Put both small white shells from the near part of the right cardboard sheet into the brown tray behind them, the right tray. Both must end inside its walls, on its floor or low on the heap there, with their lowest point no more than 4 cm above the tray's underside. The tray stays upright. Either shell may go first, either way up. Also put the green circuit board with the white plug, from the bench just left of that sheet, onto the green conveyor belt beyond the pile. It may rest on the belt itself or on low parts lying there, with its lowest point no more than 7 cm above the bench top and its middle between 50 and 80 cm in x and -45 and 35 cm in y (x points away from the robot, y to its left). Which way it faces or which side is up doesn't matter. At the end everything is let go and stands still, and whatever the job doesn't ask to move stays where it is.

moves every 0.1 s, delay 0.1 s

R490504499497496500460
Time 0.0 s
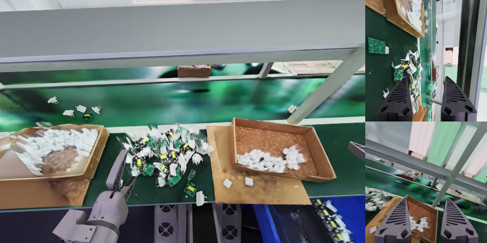C553 R605562286504539592594468509119e634578159 L452615287501538593497407538119e469579125

R479507498493492500460
R466520497489487501460e516472505
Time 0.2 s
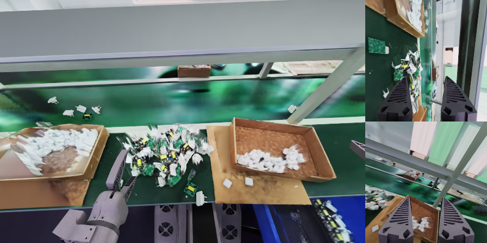C553 R604562286503540592594468511100e635578159 L452615287501538593497407538119e469579125

R458532496486483501480e515475510
R457545495485482501490
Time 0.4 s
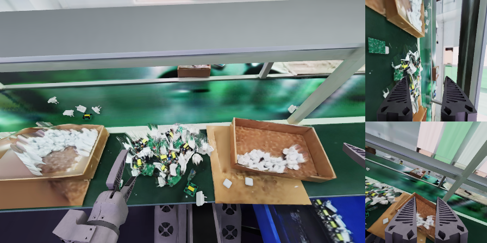C553 R595568286491549587592471526061e639571161 L452615287501538593497407538119e469579125

R458553496486483500500
R462556496488485500500e502503510
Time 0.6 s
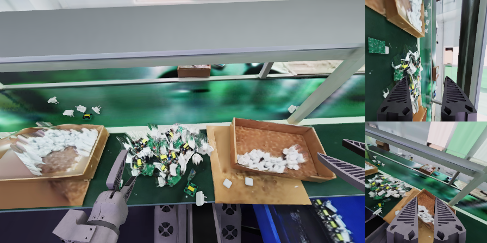C553 R585578285480558579588475541055e641570164 L452615287501538593497407538119e469579125

R465557496489486501500e499502502
R465563494489487501500
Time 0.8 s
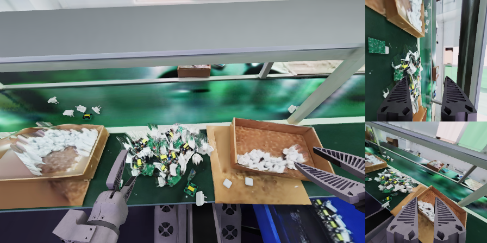C553 R578590285472564572583479551055e641571167 L452615287501538593497407538119e469579125

R468563495490488501500
R471561496492488501500
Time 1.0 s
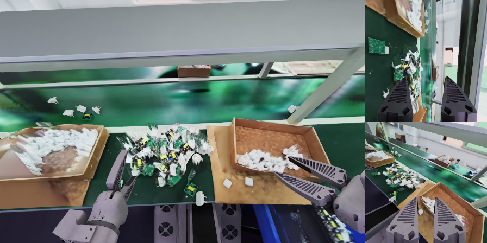C553 R571604284465569563578484560055e641572167 L452615287501538593497407538119e469579125

R474562497492489501500e506488505
R475563495492490501500e510482514
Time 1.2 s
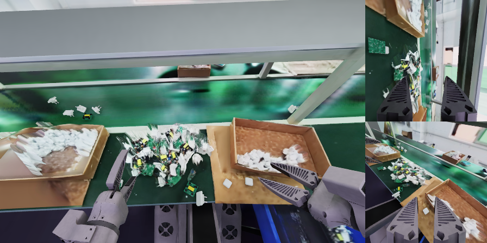C553 R565617284460572557573488567055e641573168 L452615287501538593497407538119e469579125

R475567494491490500500
R479557496493492500500
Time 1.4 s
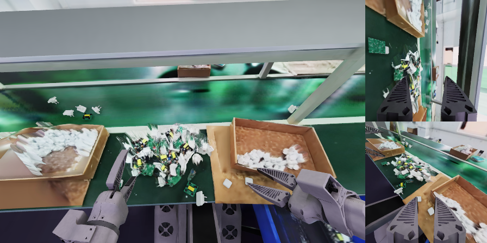C553 R560631283456575549569493572055e643569171 L452615287501538593497407538119e469579125

R486545502496494499500
R491531503498495500500
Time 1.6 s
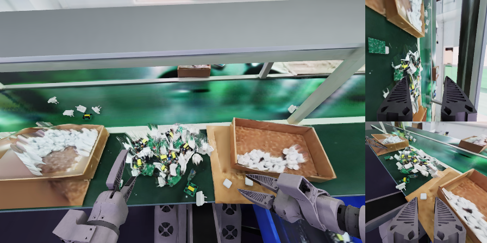C553 R556643281453577542565498576055e644567177 L452615287501538593497407538119e469579125

R495521504499496500500e501502514
R497510502e499505507
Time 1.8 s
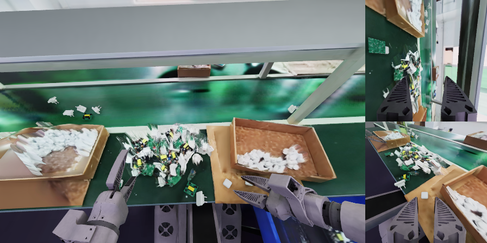C553 R554649281452578539562499578055e645566181 L452615287501538593497407538119e469579125

R500497508
R501498503
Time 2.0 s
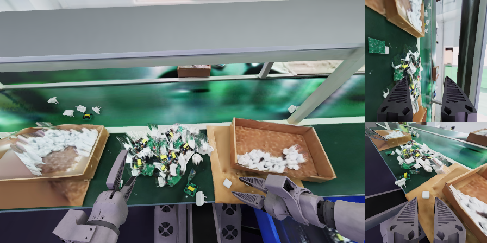C553 R553651281451578538562500579055e645567182 L452615287501538593497407538119e469579125

hold
hold
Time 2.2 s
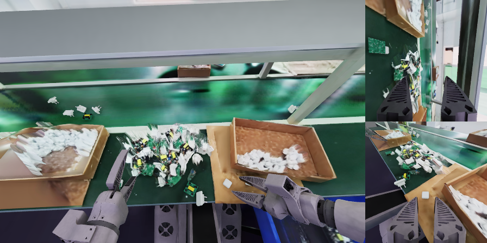C553 R553650282451578539562500579055e645567182 L452615287501538593497407538119e469579125

R494502504501501500500
R487505507500502500500
R483513509500502500500
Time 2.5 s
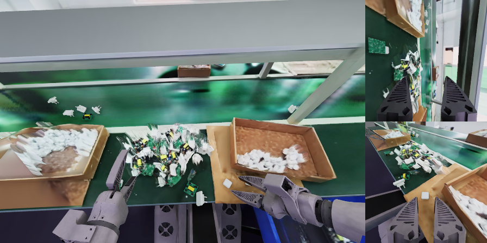C553 R552651282451578539563500578055e646566184 L452615287501538593497407538119e469579125

R484519514502502499500e502499533
R490514512e499512519
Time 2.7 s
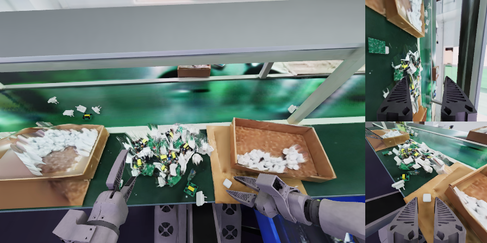C553 R549654283452578539564501577055e646564189 L452615287501538593497407538119e469579125

R493500520504500500500e496520509
R500500500500500500500
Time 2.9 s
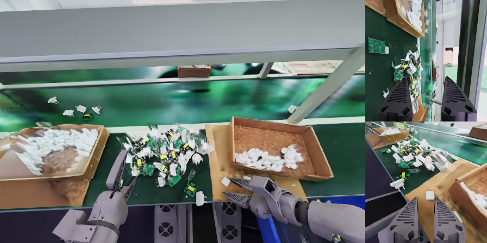C553 R546659282452579539564501577055e646566192 L452615287501538593497407538119e469579125

R500500500500500500500
R500504496
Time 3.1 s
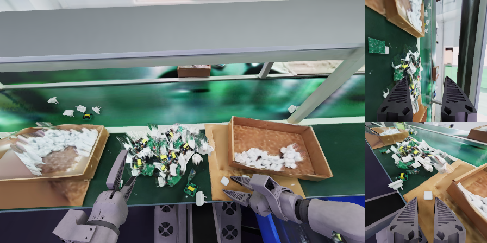C553 R547659283452578540564500577055e646567192 L452615287501538593497407538119e469579125

hold
hold
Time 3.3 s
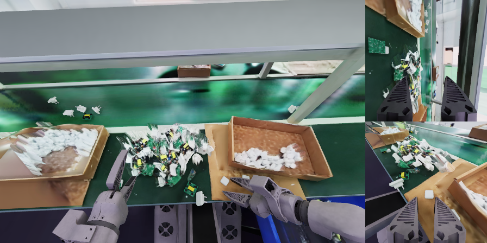C553 R547659283452579539564500577055e646567192 L452615287501538593497407538119e469579125

hold
R500490500
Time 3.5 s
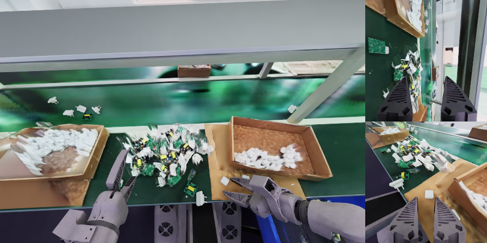C553 R547659283452579539564500577055e646567192 L452615287501538593497407538119e469579125

R500479501
R497485500499501500500e496514497
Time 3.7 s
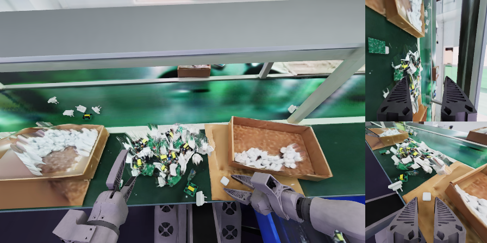C553 R547655285453578541564499577055e646567192 L452615287501538593497407538119e469579125

R495491506500502500500e495518503
R494498516502502500500
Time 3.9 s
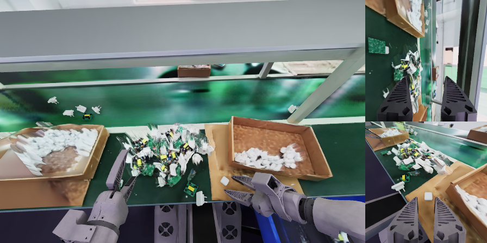C553 R547654284453579540565500576055e645569192 L452615287501538593497407538119e469579125

R494512513
R496509515e489528499
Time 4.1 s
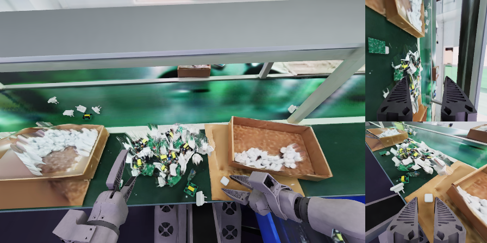C553 R545656284454579539565501576055e644573193 L452615287501538593497407538119e469579125

R498503516504501500500e486532493
R496503504
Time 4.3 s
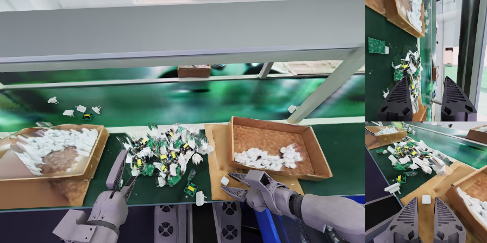C553 R545658288454579542566498576055e643577193 L452615287501538593497407538119e469579125

R498502499
hold
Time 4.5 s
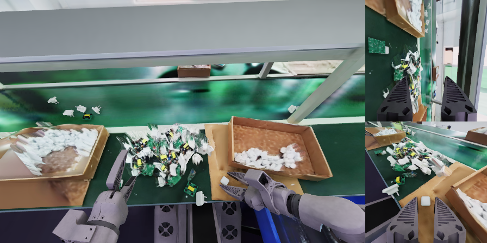C553 R544658289454578542566498575055e641580192 L452615287501538593497407538119e469579125

hold
hold
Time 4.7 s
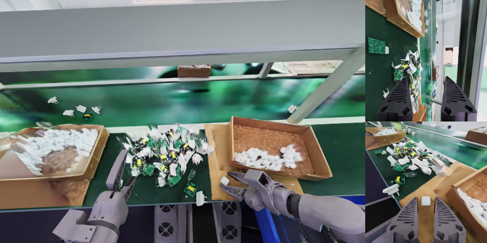C553 R544658288454578542566498575055e641580192 L452615287501538593497407538119e469579125

hold
R500500500499500500460
R500500500499500500460
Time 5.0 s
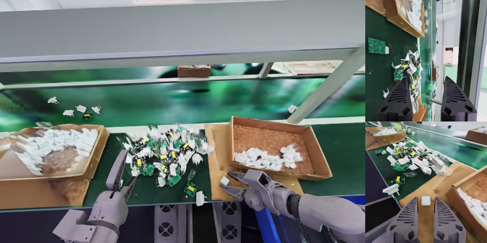C553 R544658288454578542566498575055e641580192 L452615287501538593497407538119e469579125

R499500500500500500463
R499500498500500501473
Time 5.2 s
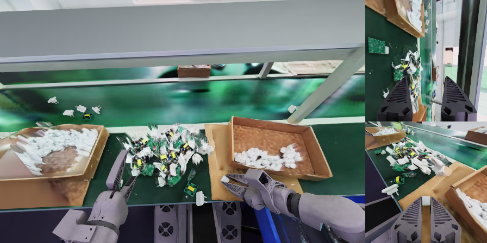C553 R544658289454578542566498575027e641581193 L452615287501538593497407538119e469579125

R499500499500500501473
R500501500500500500473
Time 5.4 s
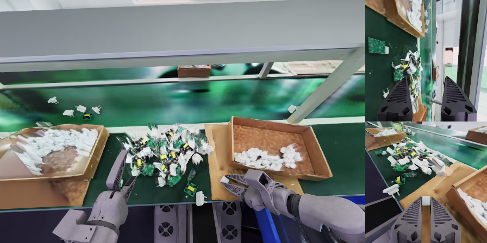C553 R544658288453578542566499575027e641580192 L452615287501538593497407538119e469579125

R501491498
R501482495
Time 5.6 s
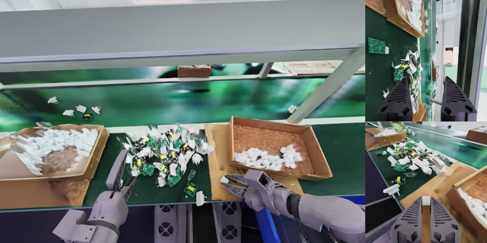C553 R544658289454578542566499575027e641580192 L452615287501538593497407538119e469579125

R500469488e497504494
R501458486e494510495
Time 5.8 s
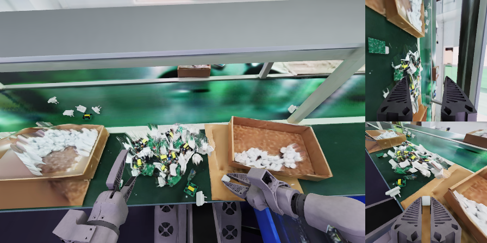C553 R545652289454578543566498575027e642579192 L452615287501538593497407538119e469579125

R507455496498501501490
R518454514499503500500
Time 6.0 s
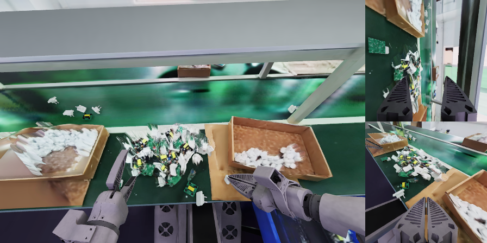C553 R546642287454578543566499575002e641580192 L452615287501538593497407538119e469579125

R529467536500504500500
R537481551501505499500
